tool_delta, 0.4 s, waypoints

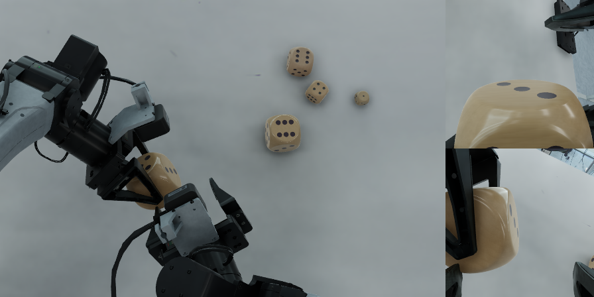R 24 833 182, -28 47 84, 86 -26 43, 81. L -26 850 213, 76 54 -37, 9 -65 -76, 60. Camera 972, 8 95 30, 100 -9 0

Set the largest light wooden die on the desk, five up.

R475550527505456515499 L495497505509494502460
